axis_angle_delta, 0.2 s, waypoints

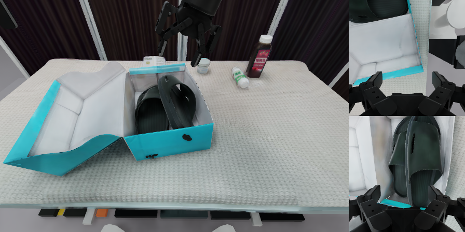R 460 -35 209, -12 36 -92, 15 -91 -38, 80. L 325 244 308, -4 -2 -100, -100 0 4, 85. Camera 81 -21 381, 71 -1 -70, -1 -100 0

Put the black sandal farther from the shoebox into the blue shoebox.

right position: 0.6 -1.7 3.3; rotation: 0.10 0.04 -0.99 0.4; gripper: 8.5
